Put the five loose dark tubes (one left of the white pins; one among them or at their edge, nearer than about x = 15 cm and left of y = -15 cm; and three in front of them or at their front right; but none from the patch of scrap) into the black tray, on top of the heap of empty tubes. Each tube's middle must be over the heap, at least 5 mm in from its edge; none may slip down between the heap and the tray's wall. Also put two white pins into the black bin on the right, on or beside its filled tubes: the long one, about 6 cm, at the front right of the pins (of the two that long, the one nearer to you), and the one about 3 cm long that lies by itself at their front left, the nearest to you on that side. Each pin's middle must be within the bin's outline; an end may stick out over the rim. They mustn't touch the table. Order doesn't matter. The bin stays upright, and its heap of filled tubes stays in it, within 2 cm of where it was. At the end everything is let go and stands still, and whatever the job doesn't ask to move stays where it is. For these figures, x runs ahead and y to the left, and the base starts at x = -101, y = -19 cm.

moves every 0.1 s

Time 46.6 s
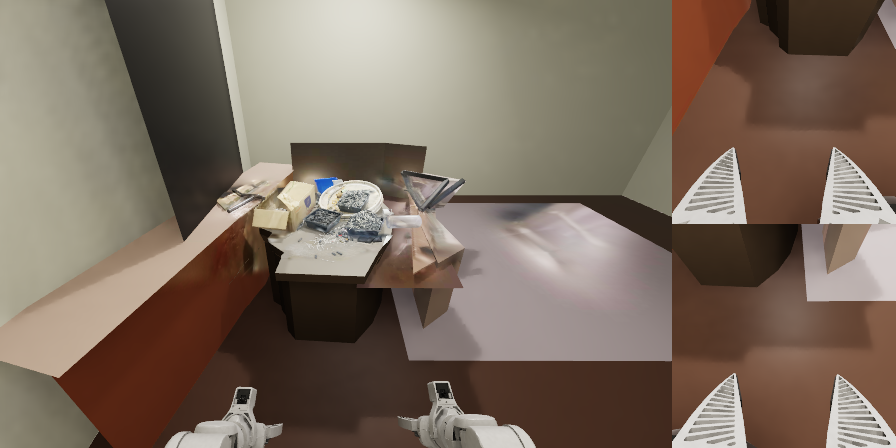C529 R560716351500587549600499500119e550610232 L444717347498587549600503499119e435610231 E500530

L505497506501502499500e498500504 B500500501 E501500
L520488522502507497500e491500514
L539476541504514495500e482499530
L553465553505521493500e472495544
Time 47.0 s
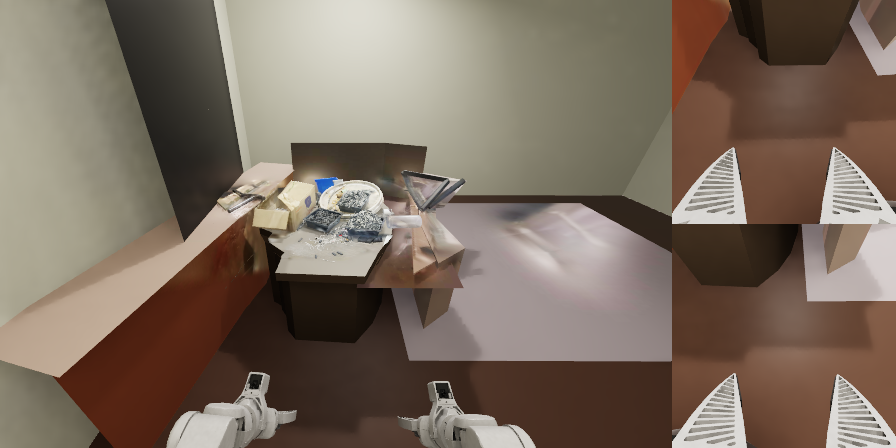C529 R560716351500587549600499500119e550610232 L458711357511585551599497484119e430609239 E500530

L558458552505526493500e464489555
L554454543503529494500e459480562
L539456528499531496500e455469567
L515461512495530500500e453457568
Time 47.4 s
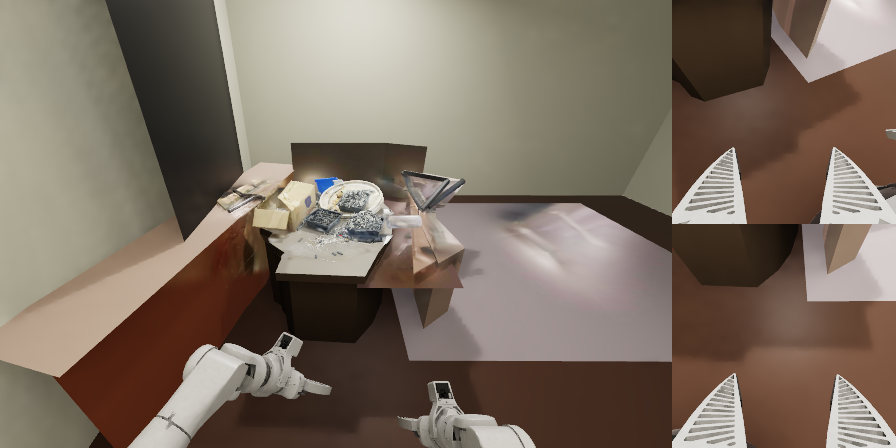C529 R560716351500587549600499500119e550610232 L482695367540583539582486445119e415600262 E500530

L484465498491526503500e453445563
L453467487487521506500e454435555
L426464481484514507500e456427544
L410457476481507507500e460424531
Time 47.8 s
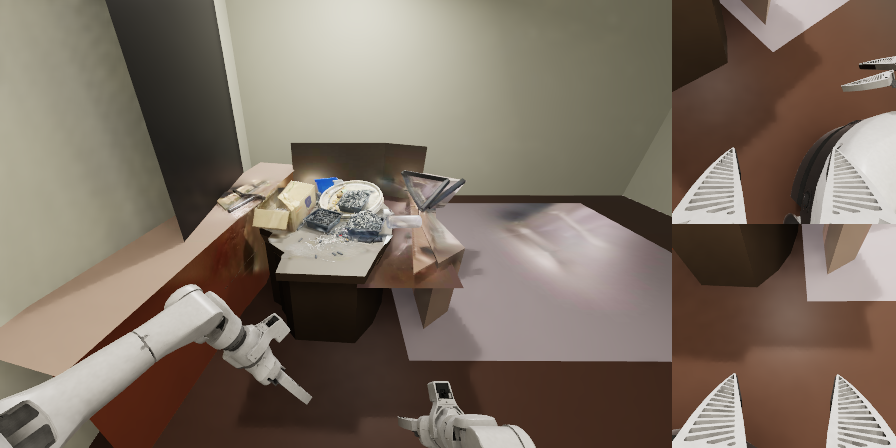C529 R560716351500587549600499500119e550610232 L467684355543590506564474427119e398576281 E500530

L403449476481499506500e464425518
L408441476483493503500e468428505
L418438476485489501500e472435495
L432440478487487499500e478445489
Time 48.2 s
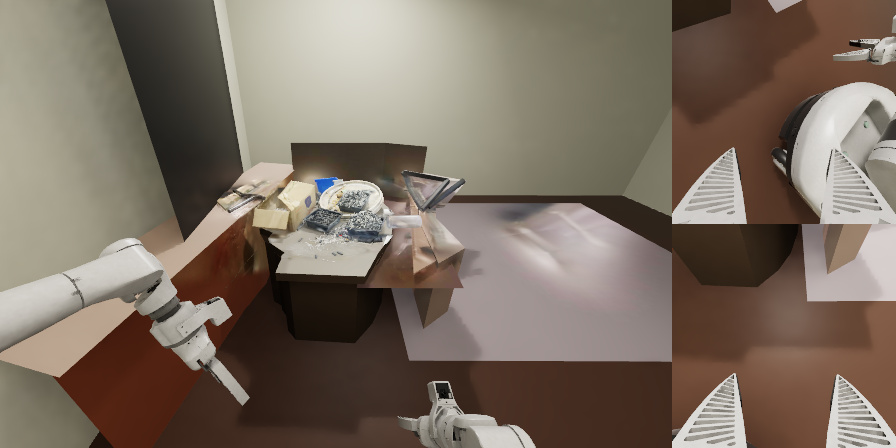C529 R560716351500587549600499500119e550610232 L436663342542590486569458441119e387551284 E500530

L450447483490487497500e484457486
L466458489494488497500e488469487
L481473494497492498500e493481490
L491488498499497499500e497492496
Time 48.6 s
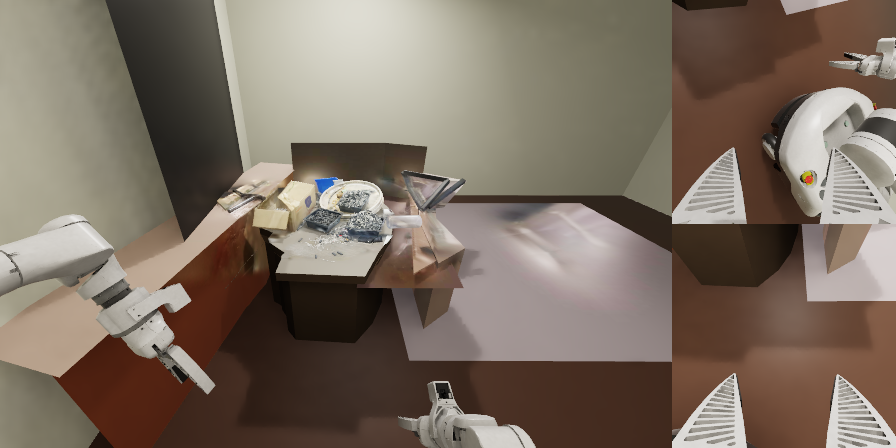C529 R560716351500587549600499500119e550610232 L424649337547587484575451455119e383539280 E500530

L499496500
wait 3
B504502497
B509503494
B514505492
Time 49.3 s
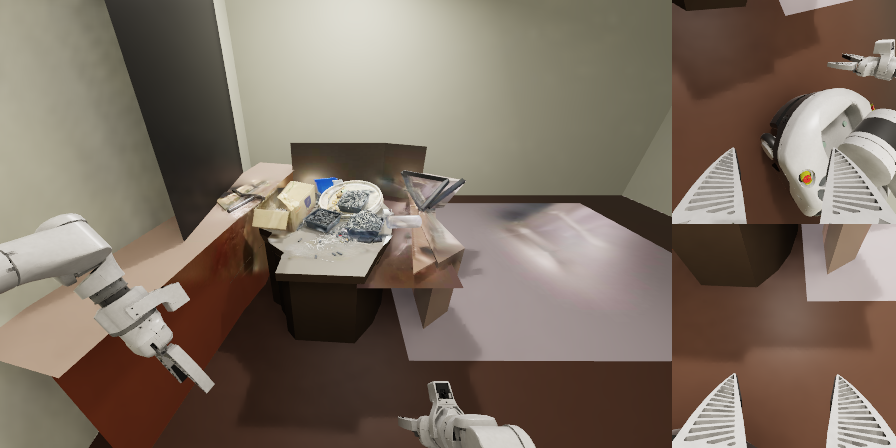C529 R560716351501587549600499500119e550610232 L424649338547587484574451455119e382539281 E500530

B517507491
B519508490
B520509489
B521510489
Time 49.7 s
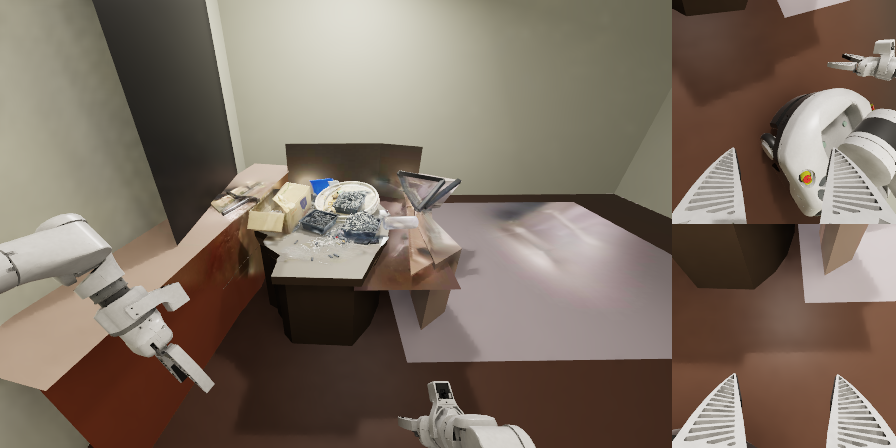C530 R558716349500587549600499500119e548610230 L421649335547587484575451455119e380539278 E500530

B521510489
B521510489
B521510489
B521510489
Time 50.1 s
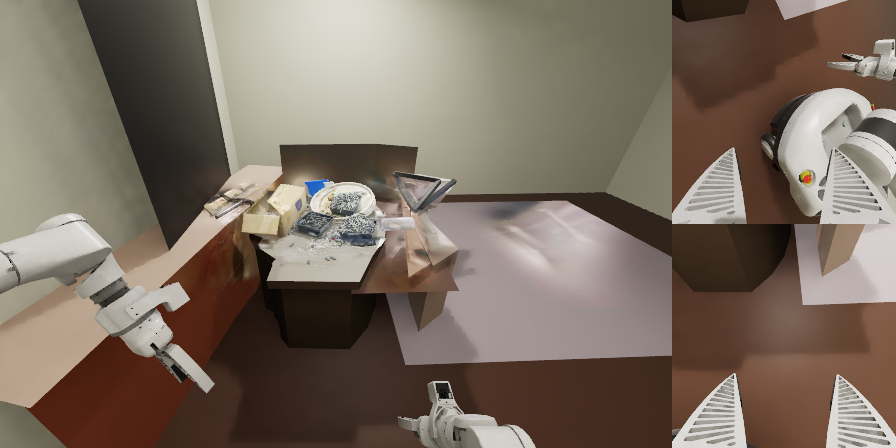C529 R563718350500587549600499501119e554612230 L427651335547587484575451455119e386541278 E500530

B521510489
B521509489
B520509489
B520509489
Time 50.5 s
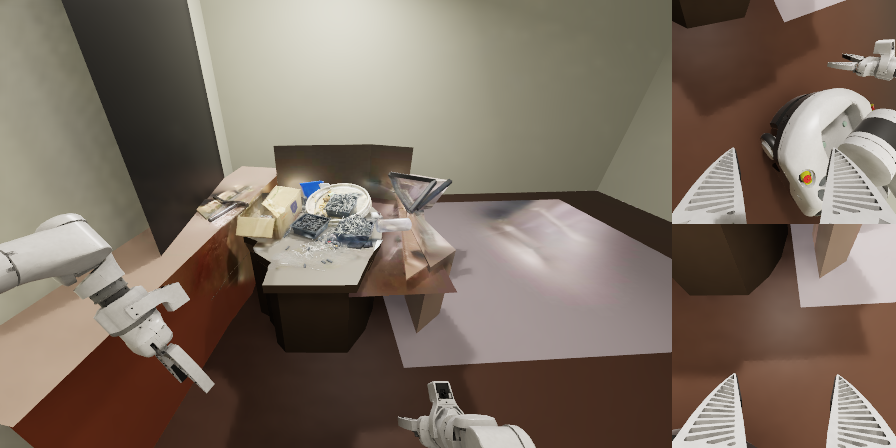C530 R562718351501587549600499500119e552612232 L426651338547587484574451455119e385541281 E500530

B520510490
B520510490
B521510489
B521510489
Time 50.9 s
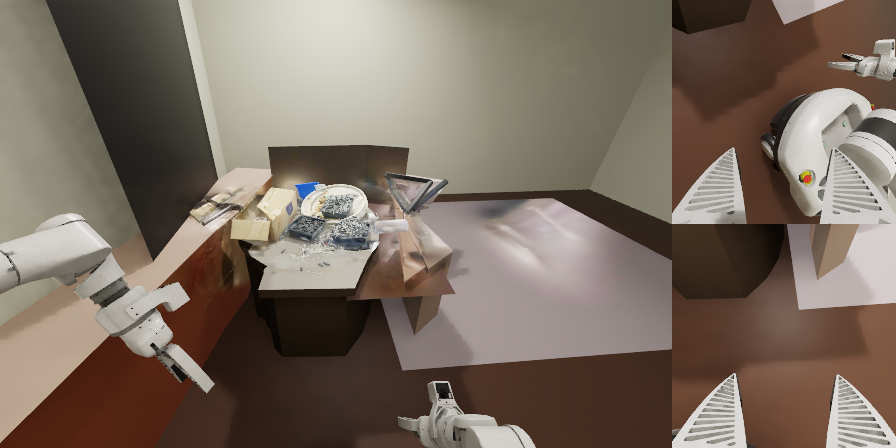C530 R563717344501587549600499499119e552612225 L427650332547587483574451454119e385540276 E500530

B521510489
B521510489
B521510489
B520510489
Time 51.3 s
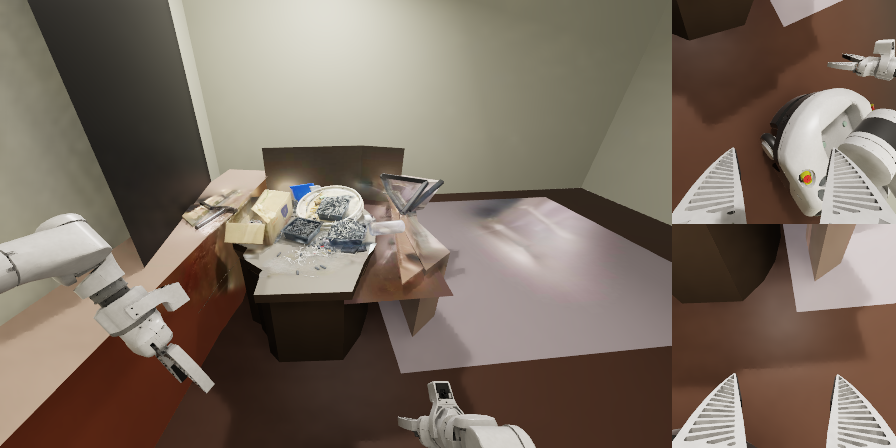C529 R562713355500587549600499501119e553608236 L426646340547587484575451455119e385536283 E500530

B520509489
B520509490
B520509490
B521510489
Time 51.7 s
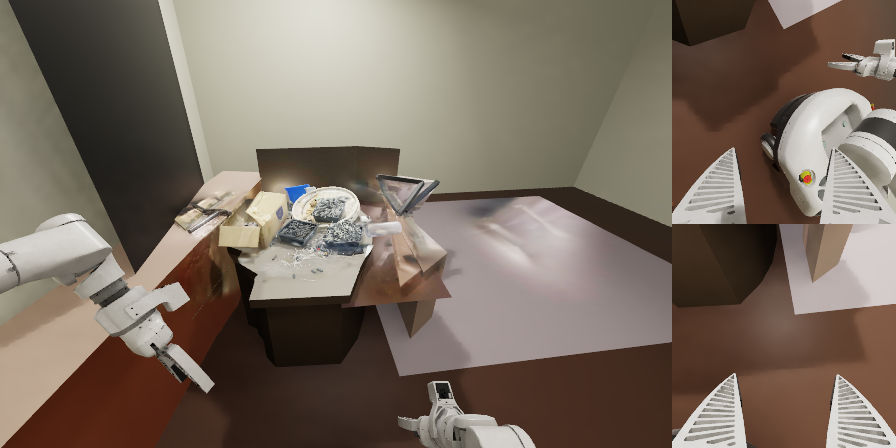C529 R559710353500587549600499500119e549605234 L423643340547587484574451455119e381533282 E500530

B521510489
B521510489
B521510489
B520510489
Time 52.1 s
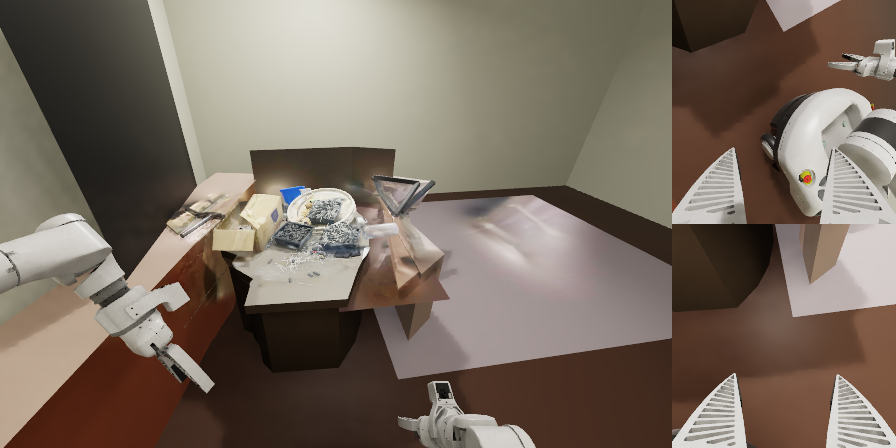C530 R560714350500587549600499500119e551609231 L424647337547587484575451455119e383537279 E500530

B520510489
B520510489
B520510489
B520510489
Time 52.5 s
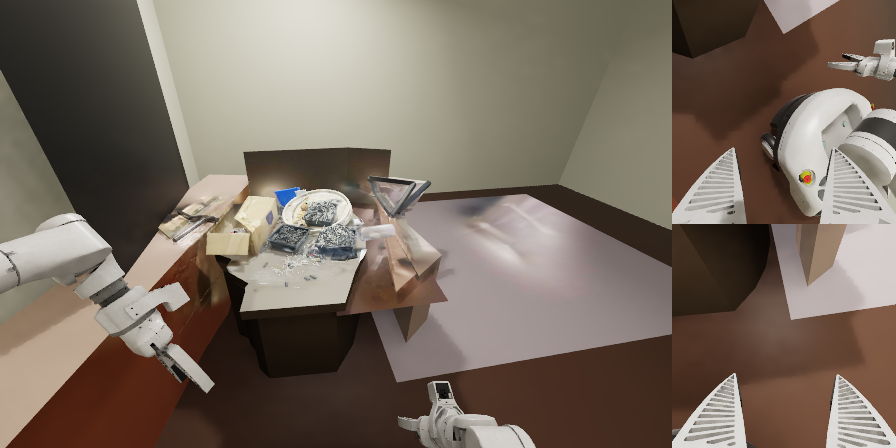C529 R562716350501587549600499500119e552611231 L425649337547587484574451454119e384539281 E500530

B521510489
B521510489
B521510489
B521510490
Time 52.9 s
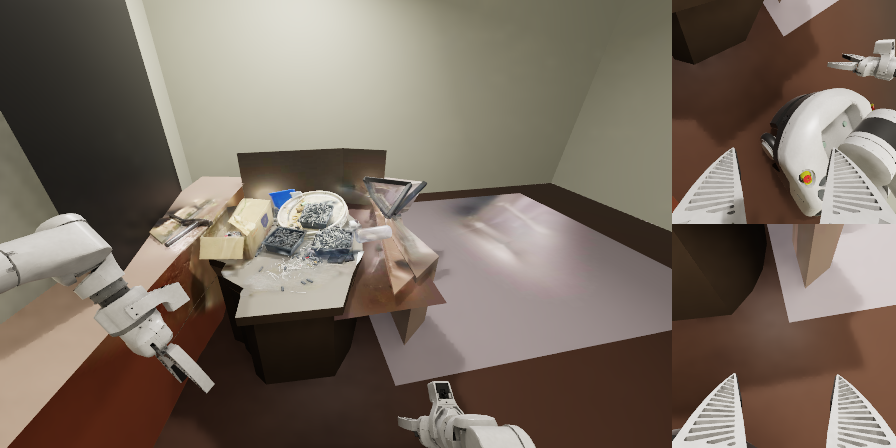C529 R562719349500587549600499500119e552613230 L425652336547587484574451455119e384542279 E500530

B520510490
B520510490
B520510489
B520510489
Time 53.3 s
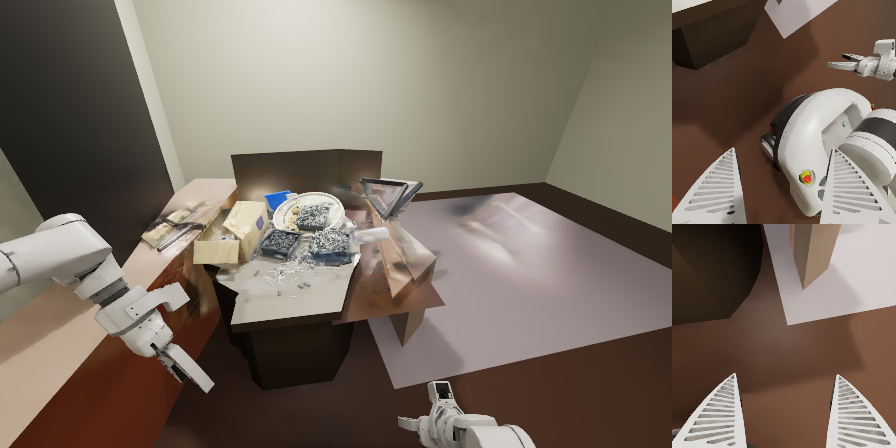C529 R562715353500587549600499500119e553609234 L426648339547587484575451455119e385538281 E500530

B520510489
B520510489
B520510489
B520509489
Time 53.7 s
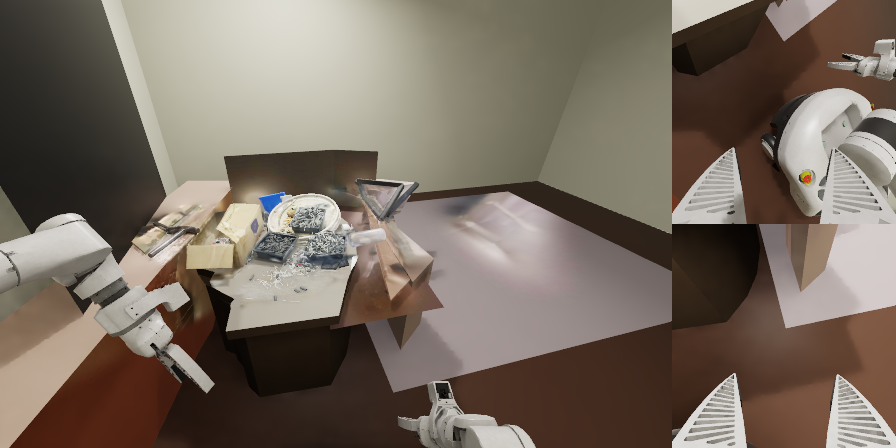C529 R562714352500587549600499501119e554609233 L426647337547587484575451456119e385537280 E500530

B520509489
B520510489
B520510489
B520510489
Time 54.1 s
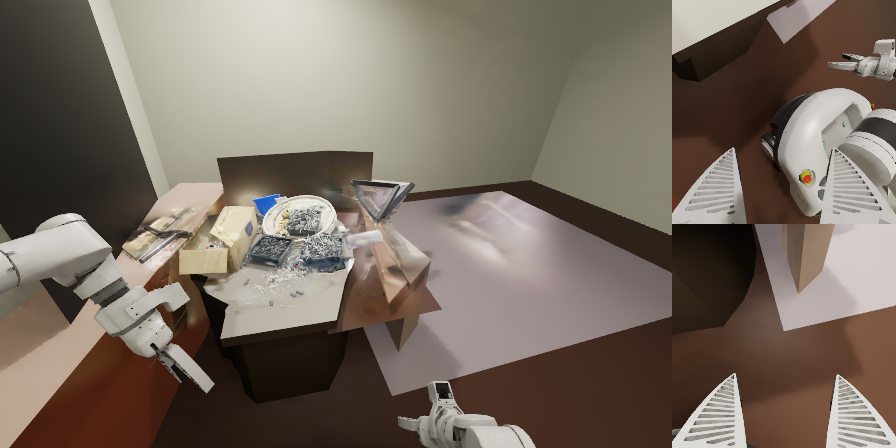C529 R562712351500587549600499501119e553607232 L426645336547587484575451455119e385535279 E500530

B520510489
B521510490
B520510490
B520510489
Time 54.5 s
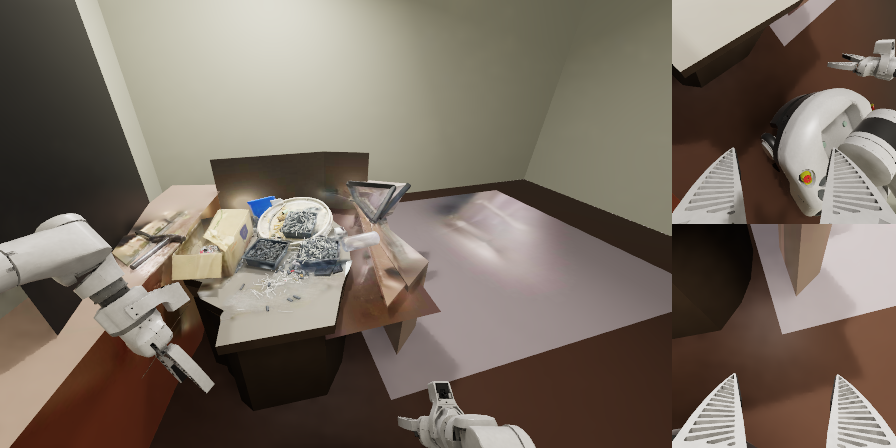C529 R561715351501587549600499499119e549610232 L424648339547587483574451454119e382538283 E500530

B520510489
B520510489
B520510489
B520510489
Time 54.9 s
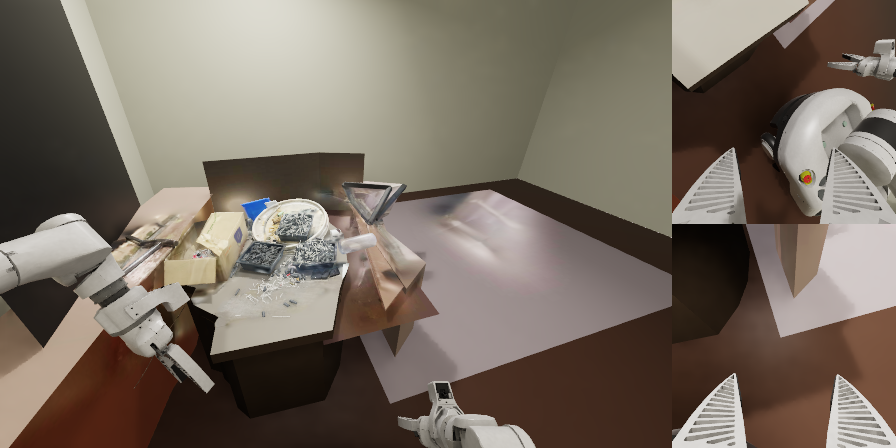C529 R562715352500587549600499501119e553609233 L425648337547587484575451455119e385538280 E500530

B520510489
B520510490
B520510489
B520510489
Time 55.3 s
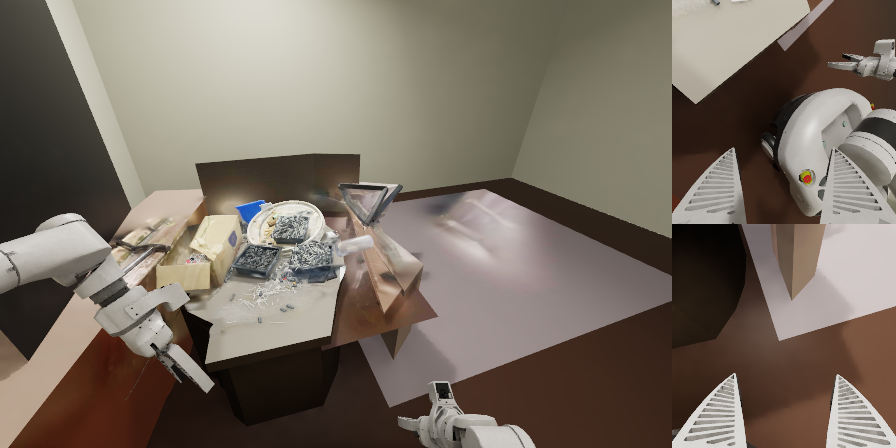C529 R562716353500587549600499500119e553611234 L426649339547587484575451455119e385539282 E500530

B520510489
B520510489
B520510489
B520510490
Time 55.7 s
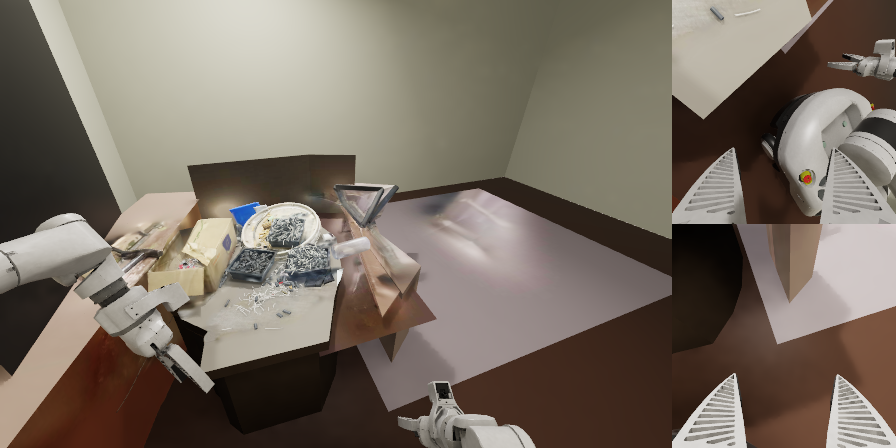C529 R562716350501587549600499500119e552611231 L426649337547587484574451455119e385539280 E500530

B520510490
B520510489
B520510489
B520510489
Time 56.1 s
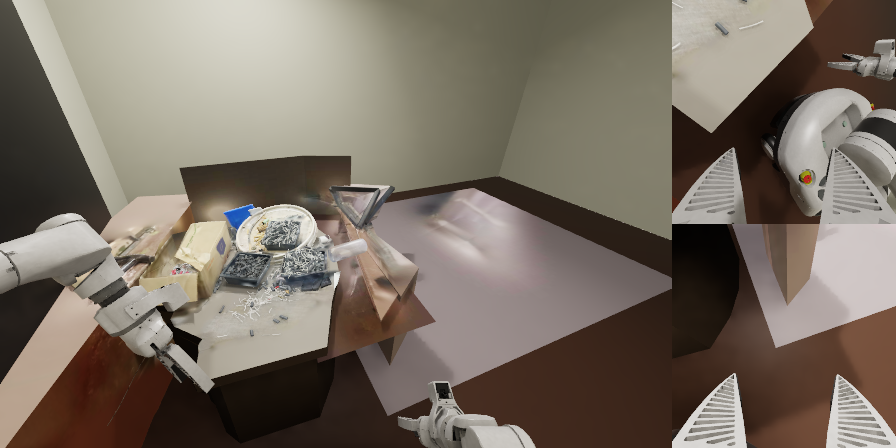C529 R561715351500587549600499500119e551609232 L424648337547587484575451455119e383538280 E500530

B520510489
B520510489
B520510489
B520510489
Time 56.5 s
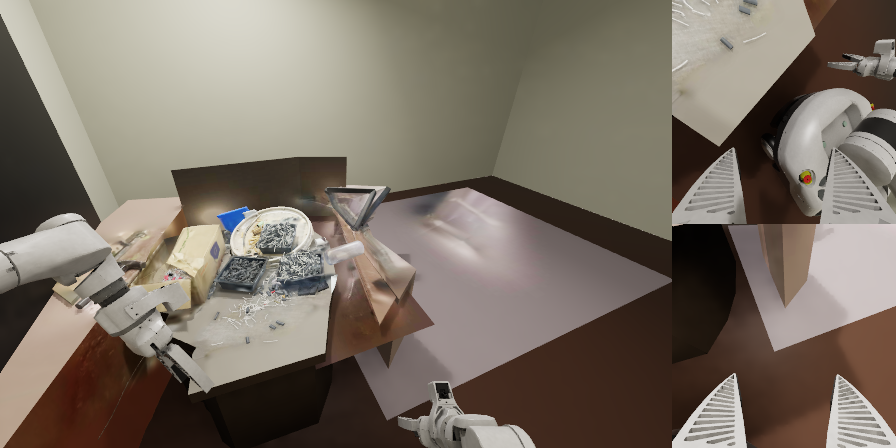C530 R563720346500587549600499500119e554614227 L427653332547587484575451455119e386543275 E500530

B520510489
B520510490
B520510490
B520510489
